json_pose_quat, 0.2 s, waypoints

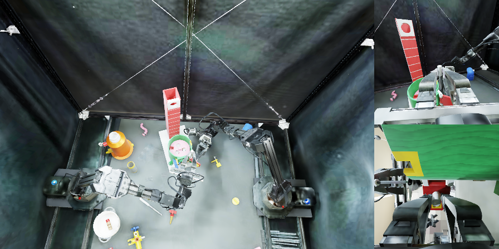R 152 -67 123, -87 50 2, -2 1 -100, 12. L 137 -39 239, 96 -22 19, -22 -98 -3, 10. Camera -207 7 1226, 44 -2 -90, 4 -100 4
{"right": {"position": [0.152, -0.067, 0.123], "rotation": [0.620, -0.605, -0.350, 0.356], "gripper": 0.012}, "left": {"position": [0.137, -0.039, 0.239], "rotation": [0.075, 0.631, -0.080, 0.768], "gripper": 0.010}}

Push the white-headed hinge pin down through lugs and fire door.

{"right": {"gripper": 0.000}, "left": {"position": [0.143, -0.038, 0.237], "rotation": [0.073, 0.613, -0.060, 0.784], "gripper": 0.000}}
